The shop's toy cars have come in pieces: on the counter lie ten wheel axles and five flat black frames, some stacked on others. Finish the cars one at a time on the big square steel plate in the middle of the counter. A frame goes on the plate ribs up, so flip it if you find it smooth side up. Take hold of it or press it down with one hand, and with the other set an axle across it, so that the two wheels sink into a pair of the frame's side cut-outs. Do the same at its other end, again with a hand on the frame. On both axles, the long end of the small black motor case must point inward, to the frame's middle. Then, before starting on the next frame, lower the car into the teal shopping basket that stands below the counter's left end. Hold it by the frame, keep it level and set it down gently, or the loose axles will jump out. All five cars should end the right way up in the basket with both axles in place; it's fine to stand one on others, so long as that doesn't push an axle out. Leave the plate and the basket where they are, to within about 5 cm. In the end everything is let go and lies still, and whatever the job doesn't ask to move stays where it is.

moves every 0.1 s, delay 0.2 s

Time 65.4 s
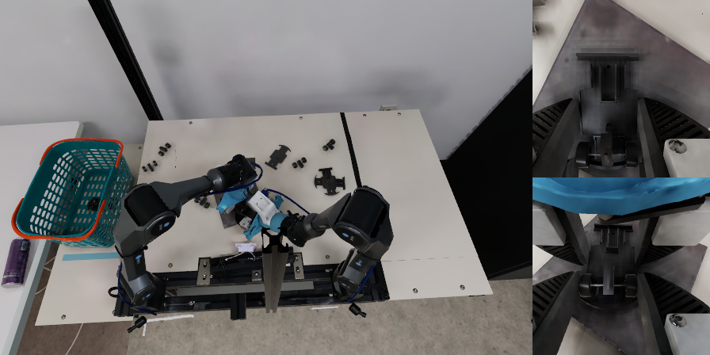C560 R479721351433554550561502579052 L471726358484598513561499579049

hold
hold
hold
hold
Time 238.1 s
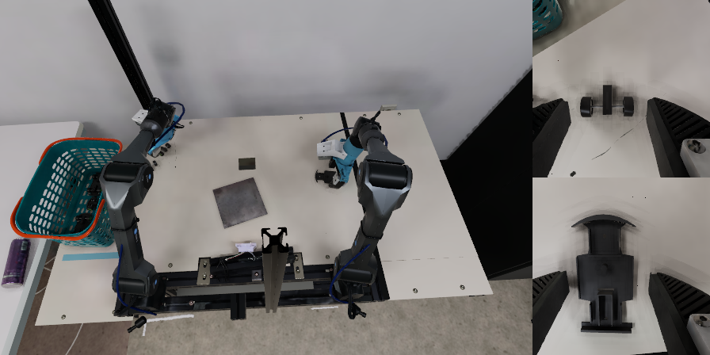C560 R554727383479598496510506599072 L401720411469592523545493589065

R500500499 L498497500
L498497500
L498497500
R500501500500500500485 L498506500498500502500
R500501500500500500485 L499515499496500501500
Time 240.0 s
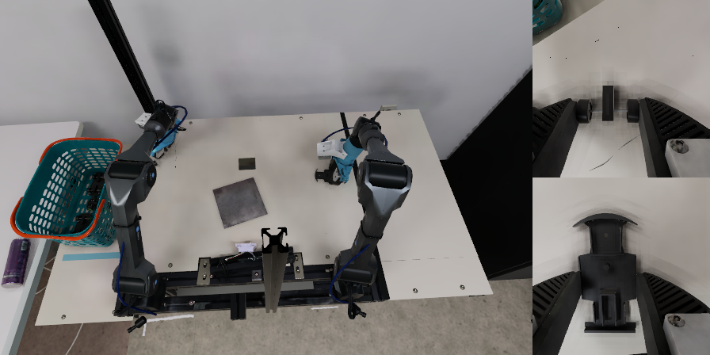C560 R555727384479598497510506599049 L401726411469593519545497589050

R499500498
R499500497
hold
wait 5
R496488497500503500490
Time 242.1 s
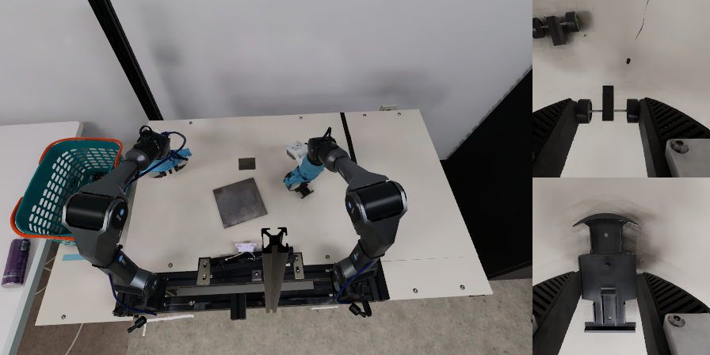C560 R523722373486598511587507548049 L417715380488595528591499541050

R454494491503546502490 L541493440504545498490
R454495492503545502490 L541494442507543498490
R455496490501545501490 L541494444508541498490
R456496488500545501490 L542495469516532495490
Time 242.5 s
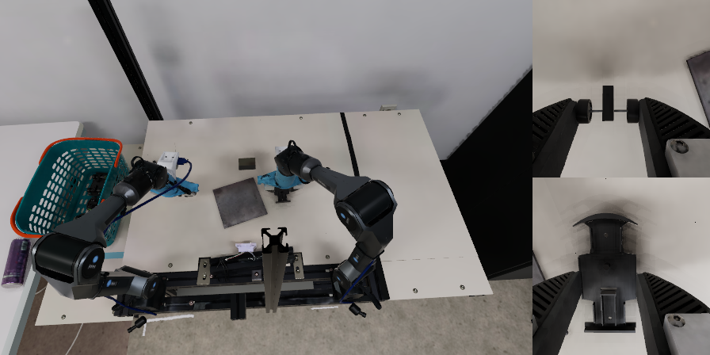C560 R508721368495598518600505501049 L430714358505595529600498491050

R456496487500546500490 L543495492523524490490
R459497488501543500490 L546495508527518485490
R463498488501540500490 L550493513528516482490
R476501492501528500490 L555492512528516481490
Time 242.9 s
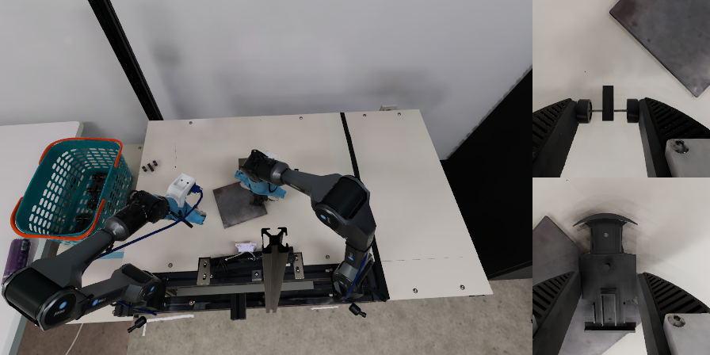C560 R493721364504598519589505454049 L443715347520590539590499456050

R486504495500518500490 L557490510528516480490
R496507499500509499490 L560489507526516478490
R499507501501504499490 L562491504524516477490
R500504502 L556495512516511482490
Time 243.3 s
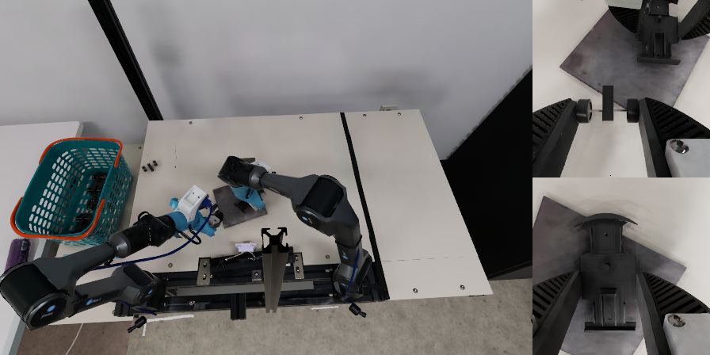C560 R485723361510598518571506430049 L459716349544570556579499439050

R500500503 L548499521510506487490
R500499502 L531503523506501493490
L522505520504500495490
L513500514504499496490
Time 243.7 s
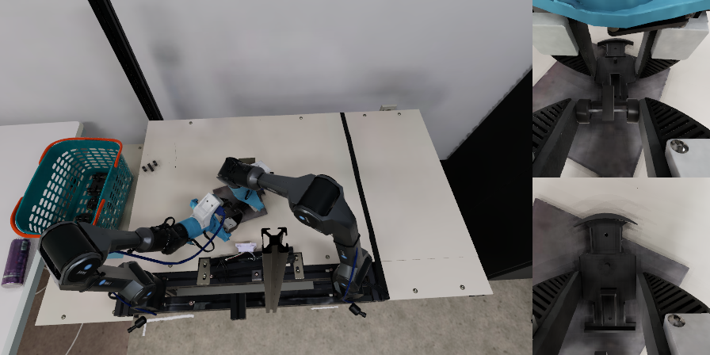C560 R485725361511598517569505428049 L475718351560555558571498429050

L508496511503499496490
L506492510503499496490
L505492509503499497490
L505492509503499497490
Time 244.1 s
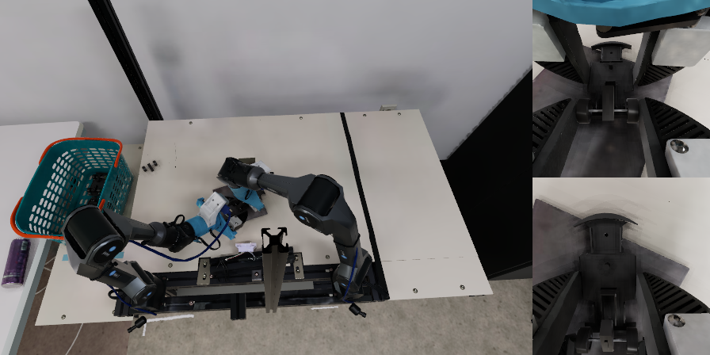C560 R485725361511598518569505428049 L478721353561553559570498429050

L505492508502499498490
L505493509502499498490
L504493509502499498490
L504493508502499498490
L504494508502499498490
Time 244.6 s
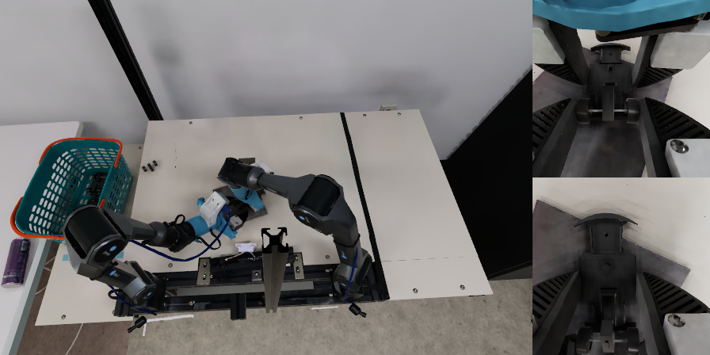C560 R485725361511598518569505428049 L478720354562552559570498429050

L504494508502499498490
L504494508502499498490
L504494508502499498490
L504494508502499498490
L503494506502499498490
L502495505
L501497503
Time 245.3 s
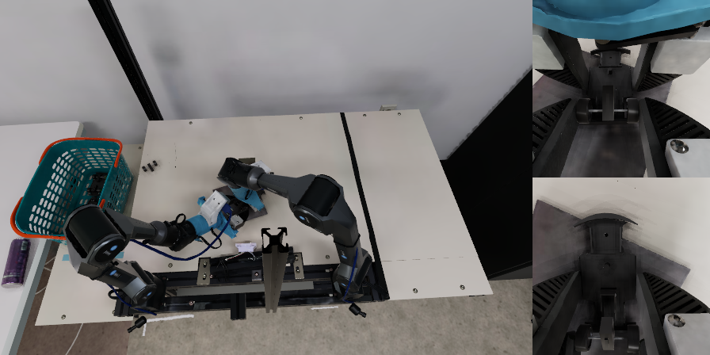C560 R485725361511598518569505428049 L479720354562552559570498429050

L501498503
L500498502
L500498502
L500498502
L500498502
L500498502
L500498502
L500498502
L500499502
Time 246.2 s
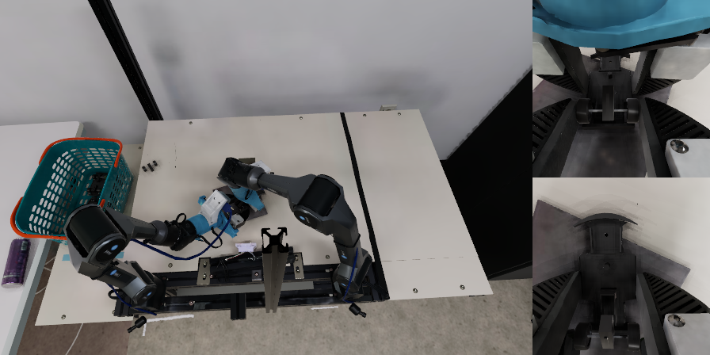C560 R485725361511598518569505428049 L479719355562551560570498429050

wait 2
R500502500
R500504500
R500506500
R500507500
R500508500
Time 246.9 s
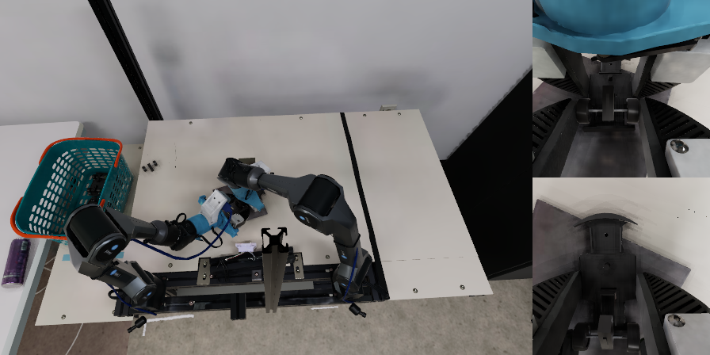C560 R485725361511598518569506428049 L479719355562550560570498429050

R500509500
R500510500
R501511499
R500500500500500500490
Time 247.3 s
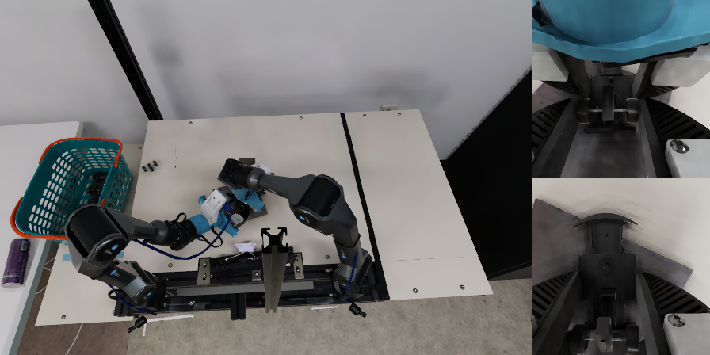C560 R485726361511598519569506428049 L479719355562550560570497429050

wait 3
L501504501501500499490
L502509503
L502511502501500498490
L501511501
L500509499
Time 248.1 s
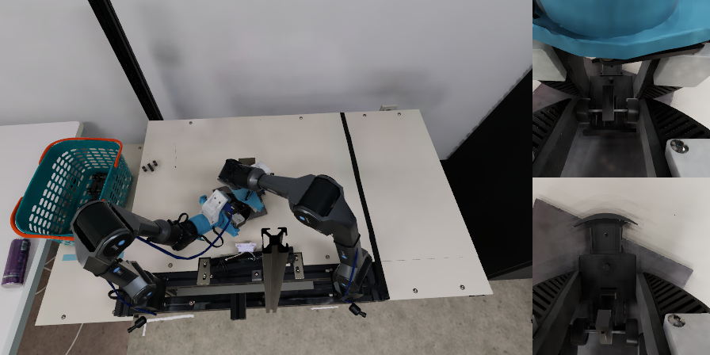C560 R485726361511598519569506428049 L480720356563549561571497429050

L499509498
L498507496
L497506496
L497504496
